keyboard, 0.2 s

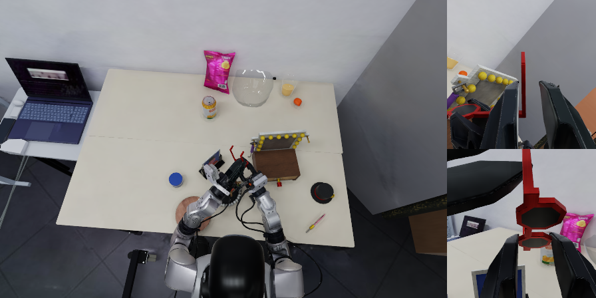R 67 778 293, -54 -29 79, 82 1 57, 26. L 67 718 267, 63 -26 73, 42 -68 -61, 17. Camera 1001, 1 92 40, 100 -1 0

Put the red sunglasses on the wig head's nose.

R> x26 L> a11 f3 s10 z2
